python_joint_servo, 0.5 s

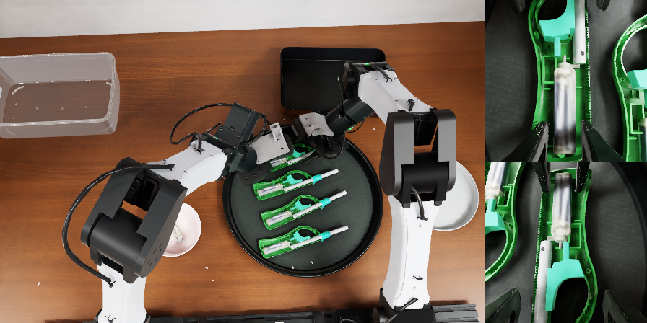R joints 2 140 104 -71 -39 -113, 393 -129 26, -24 62 -74, 94 33 -3, 55. L joints -31 118 69 -14 20 35, 359 -37 26, 17 -52 -84, -95 -32 1, 23. Camera 21 28 897, 37 -1 -93, -4 -100 0
right.servo_j([0.043, 2.438, 1.813, -1.244, -0.680, -1.977])
right.gripper.move(0.055)
left.servo_j([-0.548, 2.065, 1.210, -0.252, 0.344, 0.611])
left.gripper.move(0.023)

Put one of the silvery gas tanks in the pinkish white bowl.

right.servo_j([0.042, 2.461, 1.830, -1.251, -0.682, -1.978])
left.servo_j([-0.546, 2.078, 1.216, -0.256, 0.342, 0.604])
